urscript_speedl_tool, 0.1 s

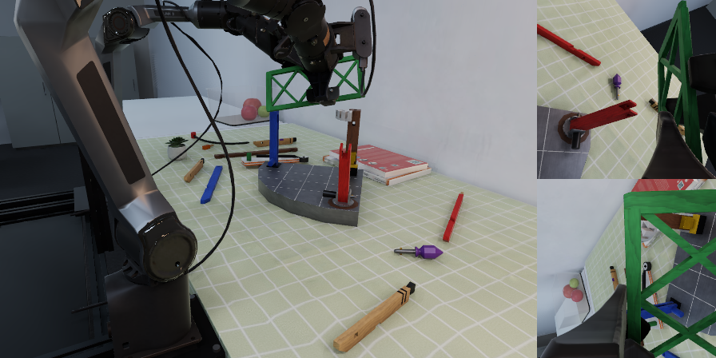R 111 52 688, 33 50 80, -1 85 -53, 85. L 78 31 730, 67 46 -58, -32 -53 -78, 23. Camera 337, 0 34 94, 100 0 0

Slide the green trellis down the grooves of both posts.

speedl(in_tool([0.000, 0.000, 0.000, 0.00, 0.00, 0.00]), a=5) # right
rq_move(140) # right
speedl(in_tool([-0.004, 0.003, 0.004, -0.02, -0.03, -0.14]), a=5) # left
rq_move(204) # left
